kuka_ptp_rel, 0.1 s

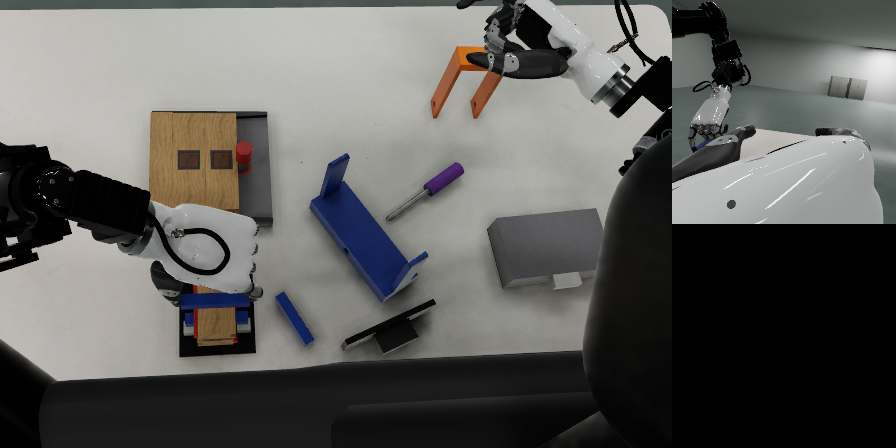R joints 38 -28 45 73 -53 12 17, 474 -75 311, -9 98 15, 99 7 12, 56, tips -36 106 225, -28 178 203, -40 120 159, -60 125 150, -80 130 142. L joints -104 53 54 -105 122 28 -29, 238 196 131, -28 -3 -96, 2 -100 3, 73, tips 35 98 227, 27 187 204, 41 123 159, 61 128 151, 82 134 144. Camera 5 181 879, 39 -16 -91, -6 -99 14

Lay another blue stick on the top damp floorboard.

R: GRIP(61.4)
L: PTP_REL {A1 0.66, A2 -0.21, A3 -0.08, A4 0.17, A5 0.50, A6 0.29, A7 0.71}
L: GRIP(28.1)
